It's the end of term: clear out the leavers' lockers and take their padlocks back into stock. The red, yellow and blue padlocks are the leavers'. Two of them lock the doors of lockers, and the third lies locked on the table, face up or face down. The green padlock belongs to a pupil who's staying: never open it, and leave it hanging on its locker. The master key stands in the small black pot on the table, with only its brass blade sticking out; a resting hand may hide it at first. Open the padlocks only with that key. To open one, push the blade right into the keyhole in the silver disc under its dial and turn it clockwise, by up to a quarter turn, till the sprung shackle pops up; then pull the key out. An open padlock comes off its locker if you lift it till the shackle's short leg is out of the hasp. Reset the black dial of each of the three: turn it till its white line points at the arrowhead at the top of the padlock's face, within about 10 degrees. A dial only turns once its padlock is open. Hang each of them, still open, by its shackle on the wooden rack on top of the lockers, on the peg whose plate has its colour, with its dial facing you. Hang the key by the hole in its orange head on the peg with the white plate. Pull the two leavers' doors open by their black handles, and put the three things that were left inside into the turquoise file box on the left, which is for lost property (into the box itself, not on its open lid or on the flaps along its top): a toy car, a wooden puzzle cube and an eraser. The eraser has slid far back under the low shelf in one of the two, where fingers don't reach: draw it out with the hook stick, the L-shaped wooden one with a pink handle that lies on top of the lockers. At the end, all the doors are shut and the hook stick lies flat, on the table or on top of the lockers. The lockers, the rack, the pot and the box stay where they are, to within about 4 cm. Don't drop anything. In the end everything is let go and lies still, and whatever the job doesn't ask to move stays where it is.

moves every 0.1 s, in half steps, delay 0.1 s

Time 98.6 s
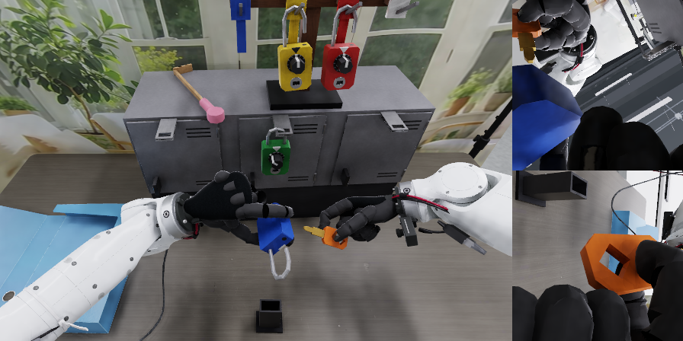C544 R536620333424502435543428446004e608565270 L507608332578563497562424517054e411602265

R505426502527488477500
R506424504528488477500
R506424504528490477500
R506424504528490477500
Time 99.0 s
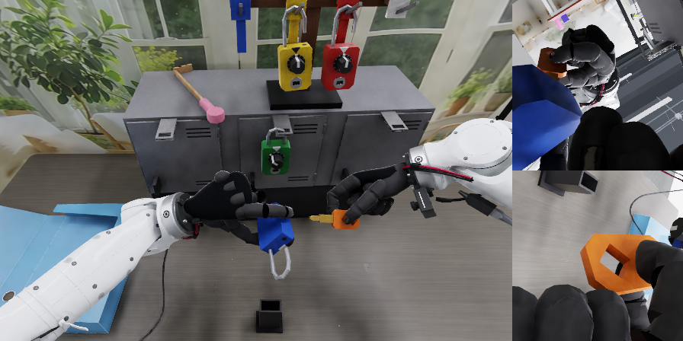C544 R538606334432528432535432436004e613556267 L507608332578563497562424517054e411602265

R506424504526488476500
R506424508526488476500
R506424512528488477500
R505426515528488477500
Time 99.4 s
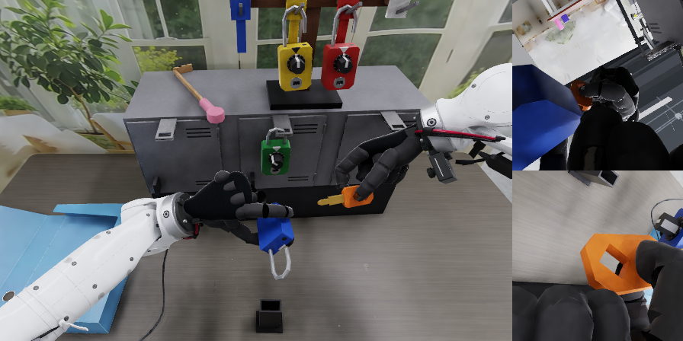C544 R540592335445552435529439426004e614549265 L507608332578563497562424517054e411602265

R505426515528490477500
R505426518526490476500
R505426520526488476500e488480517
R506426524528488477500e486480521
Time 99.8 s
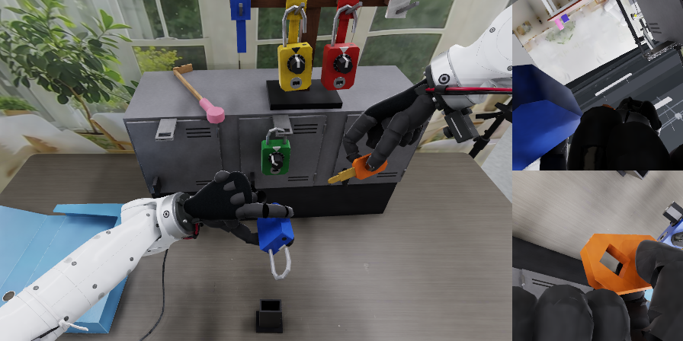C544 R542578338461573443524449418004e613543267 L507608332578563497562424517054e411602265

R504426525527488477500
R503426528526488476500
R505426531528490475500
R506426533528490477500
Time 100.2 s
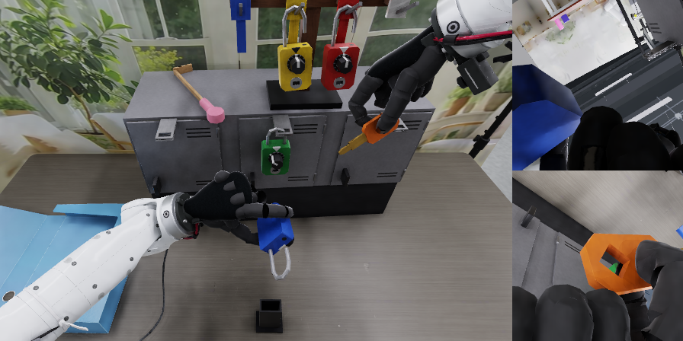C544 R544564344480588456522461411004e610537271 L507608332578563497562424517054e411602265

R506428533527488477500
R506428535526488476500
R506428535526490476500
R506428533526490476500
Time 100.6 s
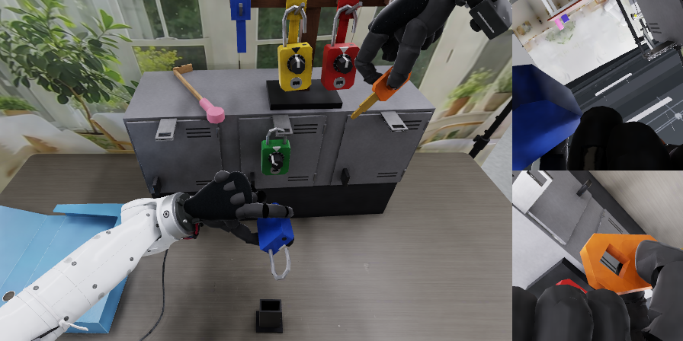C544 R546550351499596473524474406004e605531275 L507608332578563497562424517054e411602265

R506430535528488475500
R506430535528488475500
R506430533526490476500e479456502
R501458520513494486500e486468498
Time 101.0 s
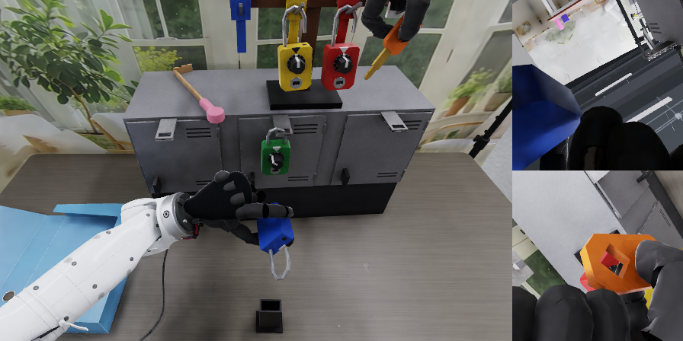C544 R548536359519598493528488405004e601524277 L507608332578563497562424517054e411602265

R501486506504500495500
hold
hold
hold
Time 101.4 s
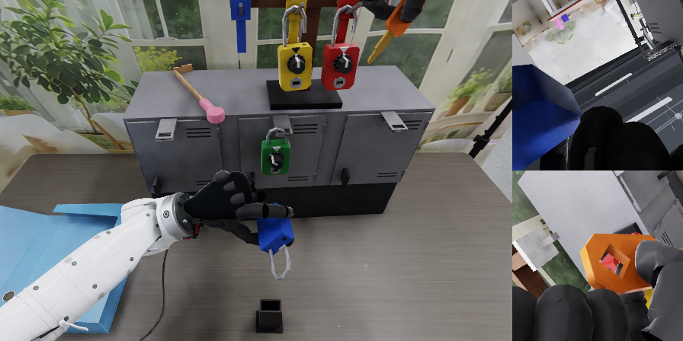C544 R548533360522597498529491405004e600521277 L507608332578563497562424517054e411602265

hold
R528508511
R551514521500502500500
R542514517
R514508515
R503504519
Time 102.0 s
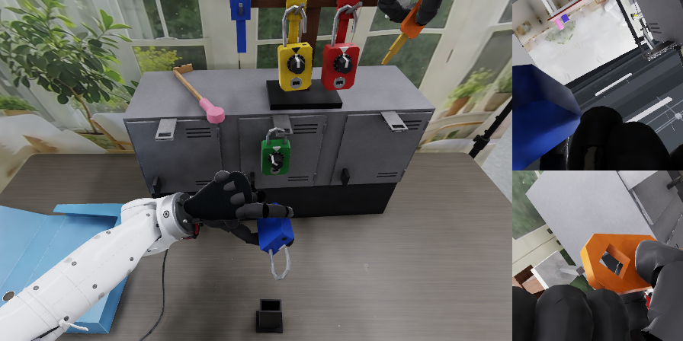C544 R555534363522597498528491404004e601522276 L507608332578563497562424517054e411602265

R501504520
R498502519
R497502521
R499504525
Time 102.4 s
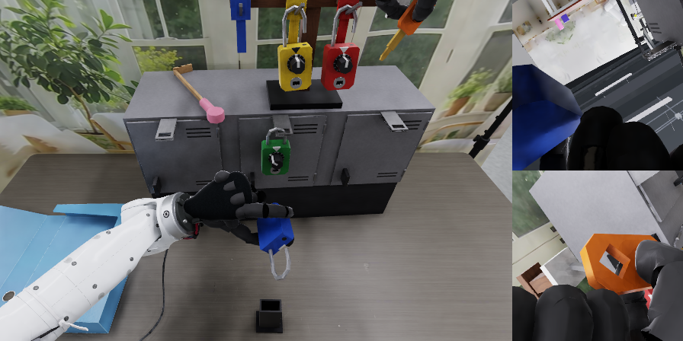C544 R555534367522597498528491404004e599522278 L507608332578563497562424517054e411602265

R499508525
R499510521
R498510514
R499508512
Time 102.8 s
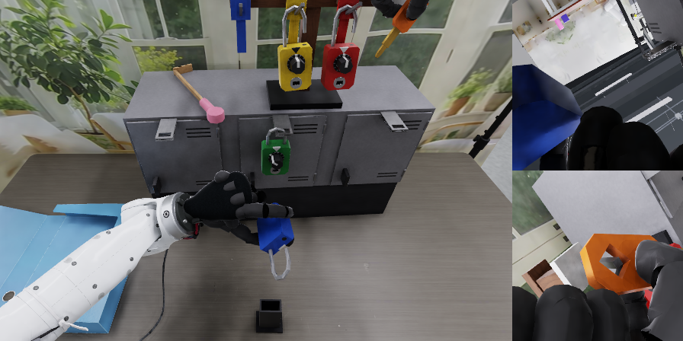C544 R555535372522597498528491404004e597522280 L507608332578563497562424517054e411602265

R497508513
R498510514
R498510510
R500508504
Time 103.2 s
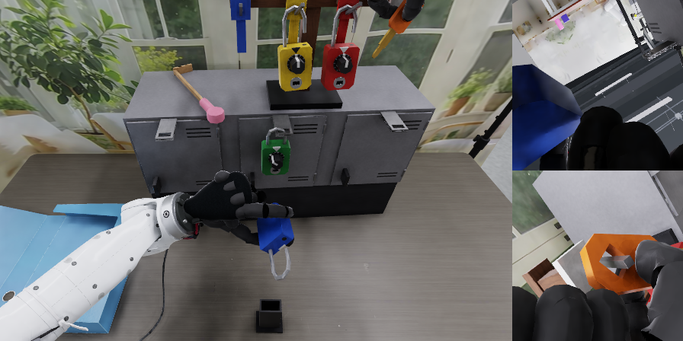C544 R555537374522597498528491404004e596522281 L507608332578563497562423517054e411602265

R499508503
R498506501500500500514
R500506500500500500511
hold
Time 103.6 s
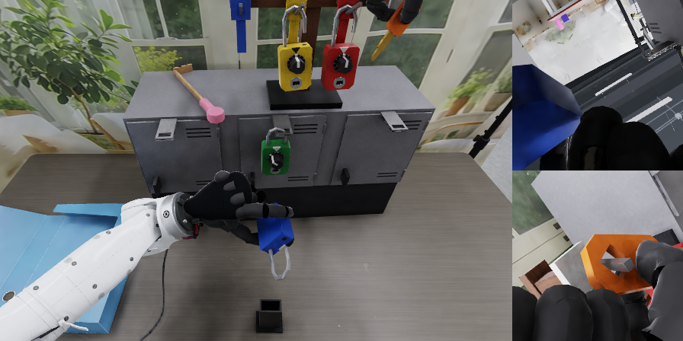C544 R555538375522597498528492404007e596522281 L507608332578563497562423517054e411602265

hold
hold
hold
R500502500500500500512
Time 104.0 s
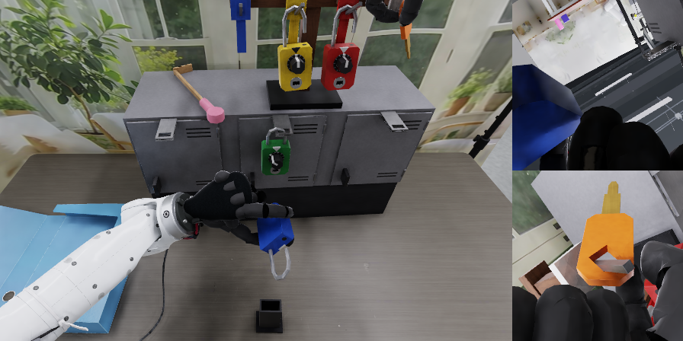C544 R555538375522597498528492404009e596523281 L507608332578563497562423517054e411602265

R500500500500500500512
R500500500500500500505
hold
hold
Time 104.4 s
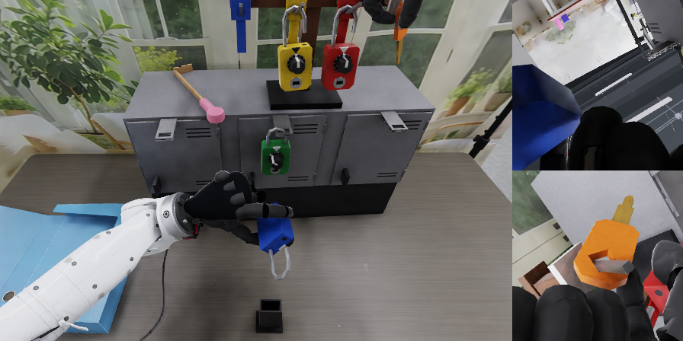C544 R555538375522597498528492404019e596523281 L507608332578563497562423517054e411602265

hold
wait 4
R489480496 L489488492491502491490
R479462490 L478476484480506483490
R478440482 L474476484479504481490
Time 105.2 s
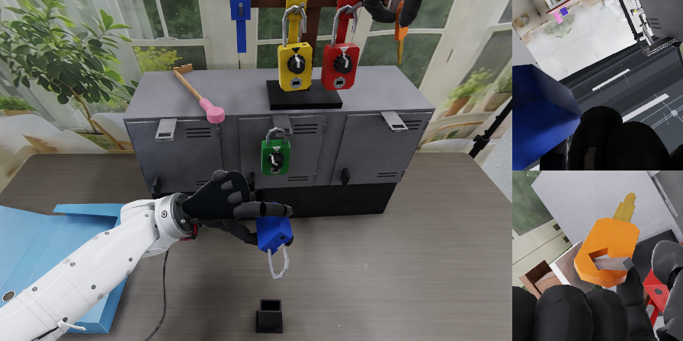C544 R554536374523597497527491404019e595522282 L506606330581559492559422520054e410603264

R485428479503496501500 L477478485481504485490
R491436482504496500500 L482484487485504488490
R486478464511486499500 L481484489485502488490
R483514444515474499500 L479480486481502485490
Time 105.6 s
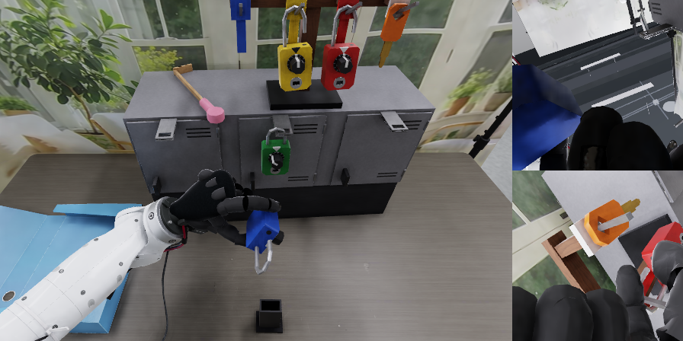C544 R551525370523597500530493405019e594518280 L502601327586547482550419529054e409604261

R488520450513478498500 L483486488486502489490
R489526452512478496500 L485486488487504488490e485494492
R484532443516474496500 L480480488484504486490e480492492
R489528452513478498500 L485486488486504489490
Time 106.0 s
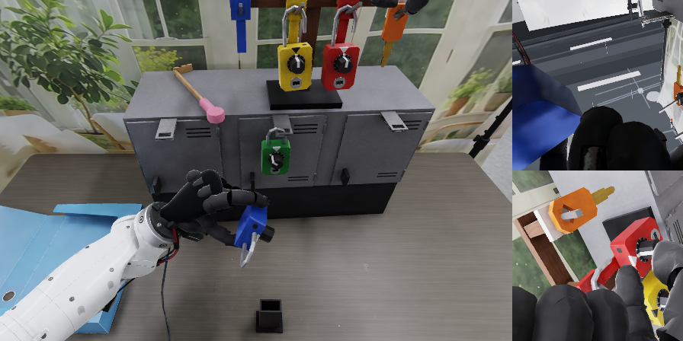C544 R548530360523596514546502411019e604523273 L498597325590535476542418537054e407604258

R486530451512478496505 L495496491494502496490
R484534443516474496505 L500502496
R488528450513478498500
R489530452513478498500 Le488490508
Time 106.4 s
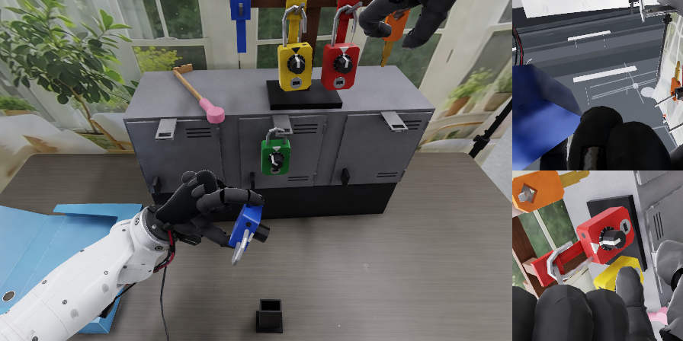C544 R546536349521594527560510420023e613531263 L497596323591531473540418540054e405603257

R485536445518470495500 Le488488511
R491528460512480496500
R493528463512480496500
R487532457519470497500
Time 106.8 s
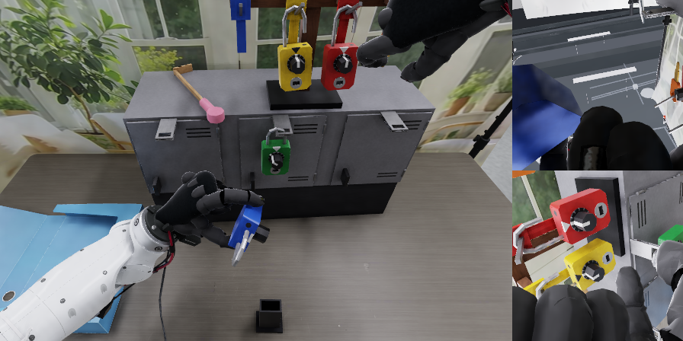C544 R543541341517590540572516433023e619537253 L497596323591532473541418540054e404602258

R488542450519468497500
R488542454519468497500
R489540461518468495505
R491540464516468496505 Le491490509
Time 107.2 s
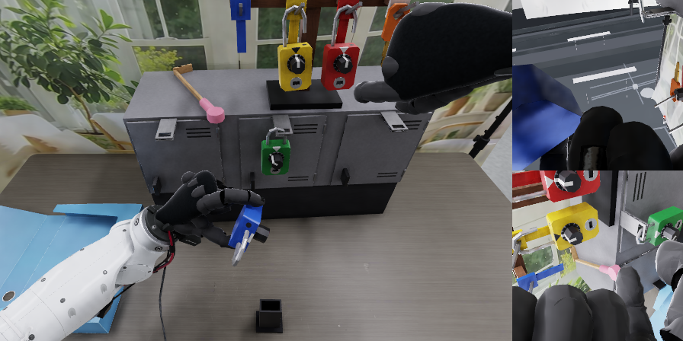C544 R541548332508582557586523455024e622543241 L497596323591532473541418540054e404602258

R491540469517468498500 Le491488509
R494540474517468498500
R494538479516468496500
R494536483517470498500
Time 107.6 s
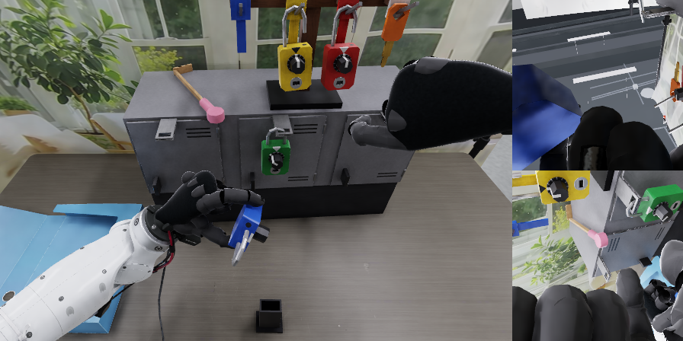C544 R539555327494572569595525481027e623546231 L497596323591532473541418540054e403601259

R493534486517470498500
R494536488517468498500
R492534488519468497505
R493536490519470497505
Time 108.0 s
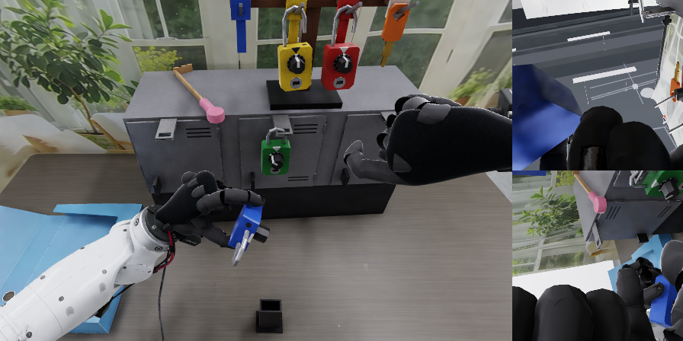C544 R537561324478561576597524509028e623546229 L497596323591532473541418540054e403601259

R488534490519468497500
R487536491517468498500 Le495492507
R485536492517468498500 Le493492508
R482536491518468495500
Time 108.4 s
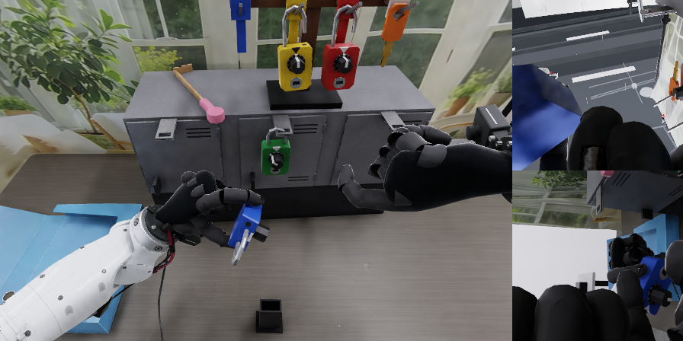C544 R534568321461550577592519535030e623547232 L497596324591532473540418540054e402600259

R480534492518468495500
R480534492519468497500
R479534495519468497500
R477534494519468497500
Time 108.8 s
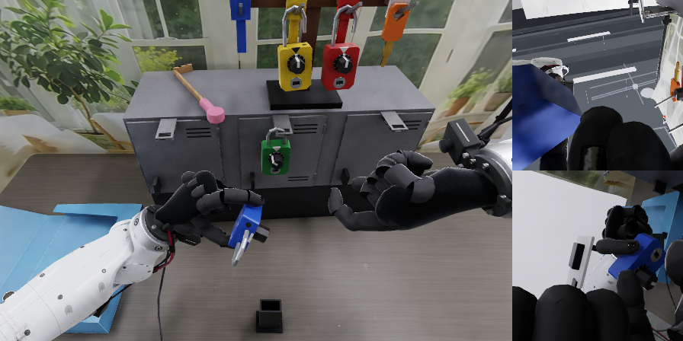C544 R530574320444540572581509558030e622547240 L497596323591532473541418540054e402600260

R473534496519468497500
R473536496518468495500
R473534496520468495500e484522553
R471534497521468496500e482524552
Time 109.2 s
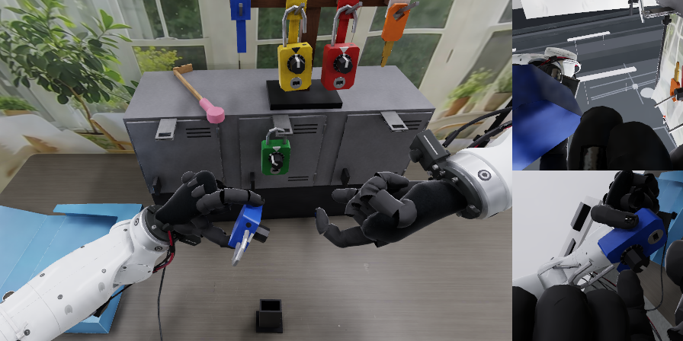C544 R525581318429532562565496576030e620549251 L497596323591532473541418540054e402600260

R471528497517470498500
R479524497514476497500
R481518498513480498500
R490512498506490499500
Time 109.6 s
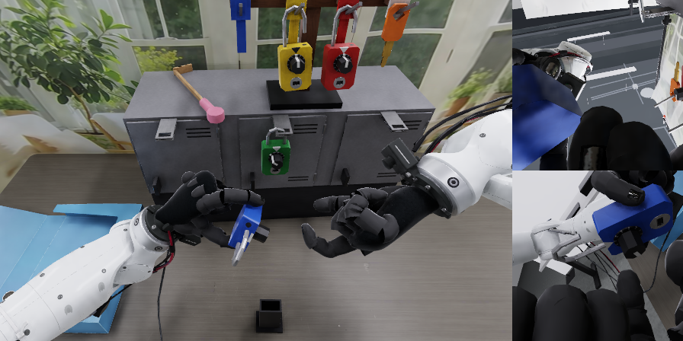C544 R520587317418527551548485586030e617552259 L497596323591532473541418540054e402600260

R491510500504492498500
R490512498506490499500
R489512496508488498500 Le495492507
R490512498506488499500 Le495492507
